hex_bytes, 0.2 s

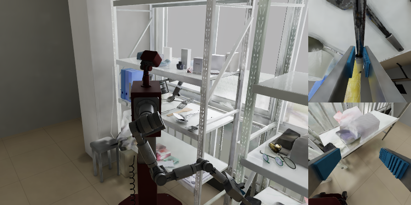R 501 931 1015, 74 67 0, 1 -2 -100, 74. L 169 739 2107, -41 91 11, -22 2 -98, 15. Base. Head 50 46. Camera 825, 0 34 94, 100 0 0

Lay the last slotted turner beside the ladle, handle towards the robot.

8008008008008008000007358588726C3813524FFF800800800800800
